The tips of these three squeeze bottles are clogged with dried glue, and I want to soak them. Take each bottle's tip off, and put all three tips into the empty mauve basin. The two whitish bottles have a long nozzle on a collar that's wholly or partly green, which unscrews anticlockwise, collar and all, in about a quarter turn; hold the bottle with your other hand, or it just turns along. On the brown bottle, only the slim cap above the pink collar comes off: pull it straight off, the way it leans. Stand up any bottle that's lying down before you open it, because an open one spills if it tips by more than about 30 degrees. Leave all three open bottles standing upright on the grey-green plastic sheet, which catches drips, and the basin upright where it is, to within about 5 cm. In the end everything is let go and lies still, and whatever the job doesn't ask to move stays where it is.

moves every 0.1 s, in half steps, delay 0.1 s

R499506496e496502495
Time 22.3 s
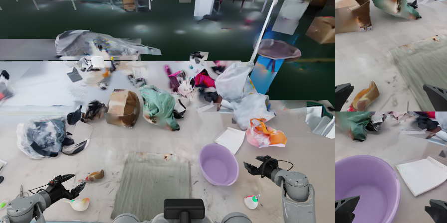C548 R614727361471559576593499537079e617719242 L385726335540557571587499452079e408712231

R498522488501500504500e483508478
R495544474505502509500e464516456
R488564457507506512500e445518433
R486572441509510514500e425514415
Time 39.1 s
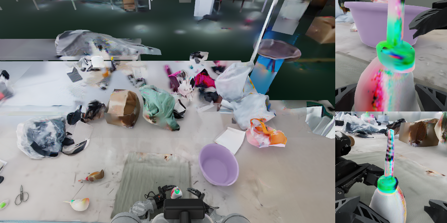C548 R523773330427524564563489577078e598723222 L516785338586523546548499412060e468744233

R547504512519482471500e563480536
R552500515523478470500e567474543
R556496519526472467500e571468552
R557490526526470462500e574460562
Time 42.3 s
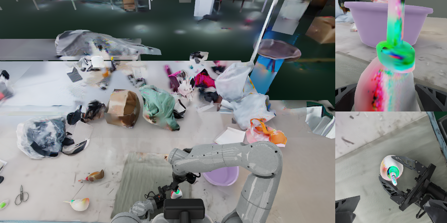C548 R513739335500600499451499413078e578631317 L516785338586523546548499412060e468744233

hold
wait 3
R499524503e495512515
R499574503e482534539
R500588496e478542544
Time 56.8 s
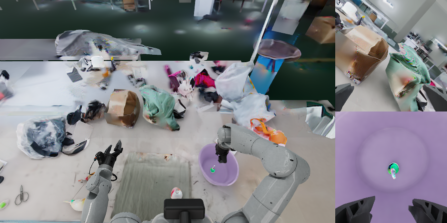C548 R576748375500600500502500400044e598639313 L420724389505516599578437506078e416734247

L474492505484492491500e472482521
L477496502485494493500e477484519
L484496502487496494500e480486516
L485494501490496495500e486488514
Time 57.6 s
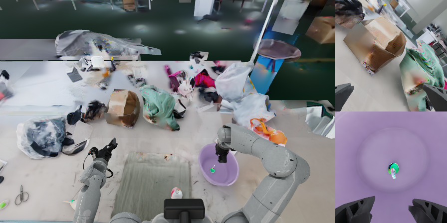C548 R576748375500600500502500400044e598639313 L414723389501532595571433522078e409728253

hold
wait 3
L494508502497498497500e497498503
L483530506488496492500e493494509
L467556508480490486500e485488518
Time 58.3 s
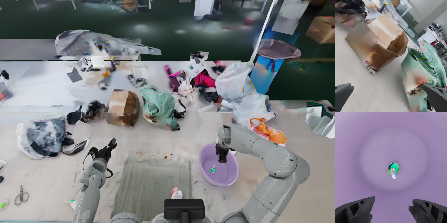C548 R576748375500600500502500400044e598639313 L413725389501535594570433524078e408728253

L449582506470486481500e479482525
L436602500461482476500e476476533
L426612489453476473500e473472536
L420616474449472472500e470466539
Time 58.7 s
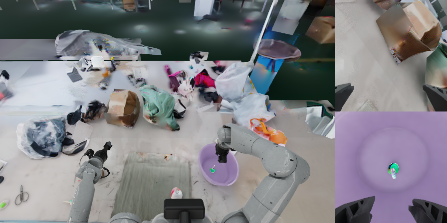C548 R576748375500600500502500400044e598639313 L401747389498561579551433553078e403723259

L418606458447472473500e471460537
L417594439446470471500e470456535
L420572429449468472500e473454531
L426550423452468473500e476454528
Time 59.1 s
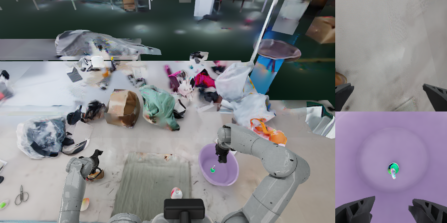C548 R576748375500600500502500400044e598639313 L385767376502587549523452585078e397714266

L435530424459470475500e479456525
L444512431466472477500e484460519
L457500441473476480500e489466515
L467494459482482485500e491474510
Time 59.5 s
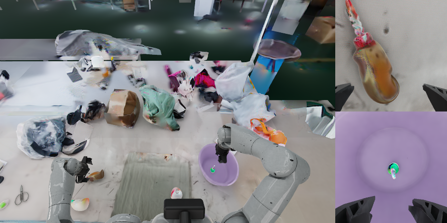C548 R576748375500600500502500400044e598639313 L375770361511596526498474597078e394707270

L482496475489490493500e496484506
L492498490495496498500e499494503
hold
hold
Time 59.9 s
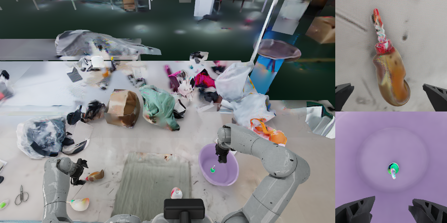C548 R576748375500600500502500400044e598639313 L373770358514597521493479598078e393704271

hold
hold
L495524504502498499500e506516504
L497580514503496497500e520552520
L515626524501498491500e534576541
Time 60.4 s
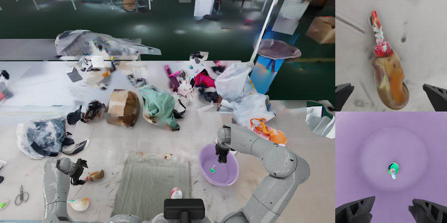C548 R576748375500600500502500400044e598639313 L371776360513596523492478597078e395708273

L533606526501502491500e533562541
L520544518e517526522
L503506507
hold
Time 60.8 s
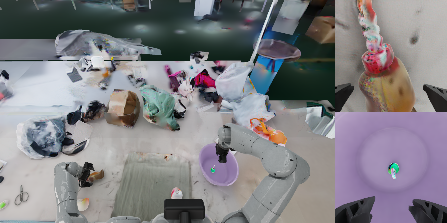C548 R576748375500600500502500400044e598639313 L375790363518596523492478597078e399716278

hold
hold
L500502500500500500460
L500502500500500500460
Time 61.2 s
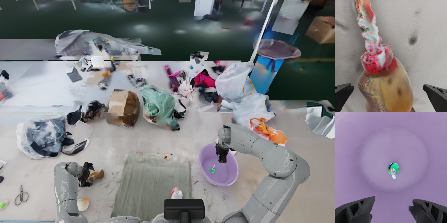C548 R576748375500600500502500400044e598639313 L375790363518596523492478597071e399716278

L500500500500500500460
L500500500500500500460
L500500500500500500460
L500500500500500500460
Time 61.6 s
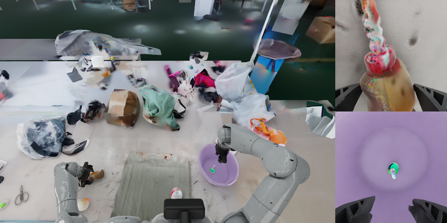C548 R576748375500600500502500400044e598639313 L375790363518596523492478597056e399716278

L500488500
L500474500
L501462502
L499460503
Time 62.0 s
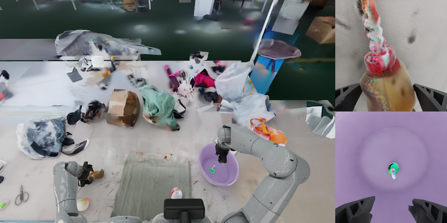C548 R576748375500600500502500400044e598639313 L375787363518596523492478597056e398715278

L501476502
L501490502
hold
hold
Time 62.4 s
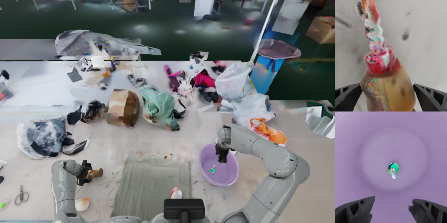C548 R576748375500600500502500400044e598639313 L375783363517596523492478597056e397714277

hold
L501494508501500504490e498496501
L503484531505504513490e495488504
L507470557509510529490e491478510
L515454580516516543490e487468511
L531440593523522551490e486460509
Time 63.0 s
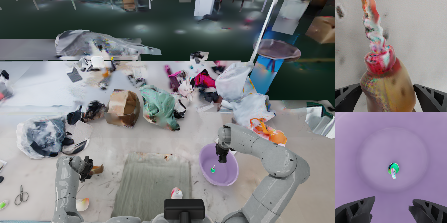C548 R576748375500600500502500400044e598639313 L376777374500596530502470596056e396709278

L549434597529528553490e484456508
L569428592534532551490e485452506
L586428577537536548490e487452499
L601432558539538541490e487454494
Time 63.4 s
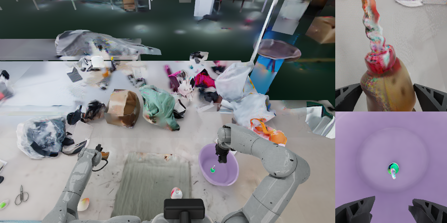C548 R576748375500600500502500400044e598639313 L385764391476582551530456585056e393702279

L610440536538536533490e490458491
L602450515531532525490e492466490
L585464504523526515490e495474491
L553476499514516508490e497484493
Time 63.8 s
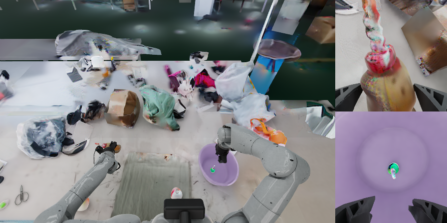C548 R576748375500600500502500400044e598639313 L405752398475561576558447562056e391694278

L521490499505506502490e499494496
L503496501
hold
hold
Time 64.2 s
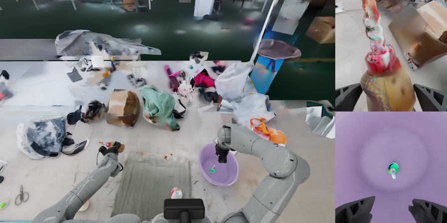C548 R576748375500600500502500400044e598639313 L410750398478557579562445556056e391692277

hold
L500498506503502501490e501502502
L505502519508504504490e503510507
L515506535515510505490e506522515
L531510548522516507490e508532522
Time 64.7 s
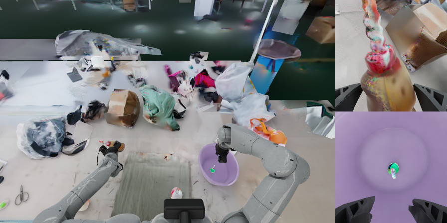C548 R576748375500600500502500400044e598639313 L411750401479553582564444552056e391694278

L544512556527522509490e513538529
L569514559530530512490e518544538
L595514559534536517490e523546545
L627516549536546521490e529546553
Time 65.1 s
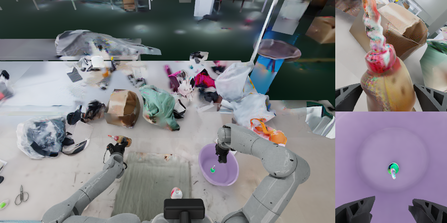C548 R576748375500600500502500400044e598639313 L425752414496529596579442521056e395703286

L659520532536556523490e534542556
L685522510535564525490e537538559
L704530479534572528490e542534561
L708538450532576529490e544528560
